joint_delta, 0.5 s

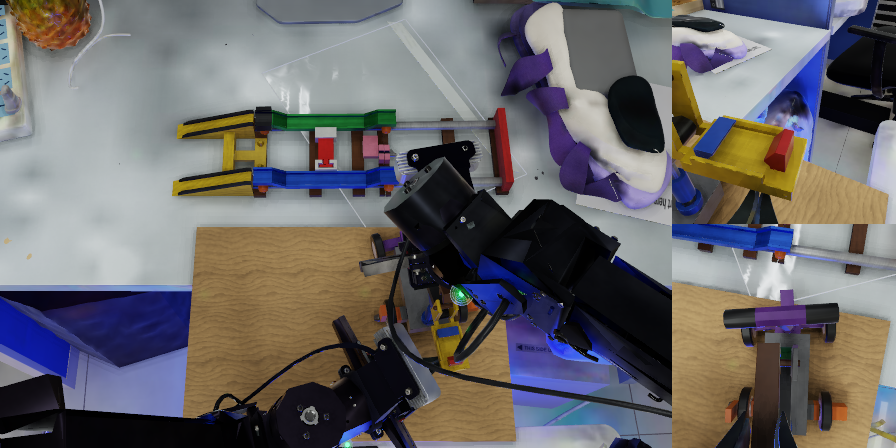R joints 46 75 67 -56 16 33, 248 -116 167, 45 8 -89, 16 -99 -1, 11. L joints -78 100 33 52 -13 -1, 140 -120 98, 43 -87 -25, -90 -44 -1, 0. Camera -5 -2 855, 37 -2 -93, -4 -100 1

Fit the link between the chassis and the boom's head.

R502495478511508511489
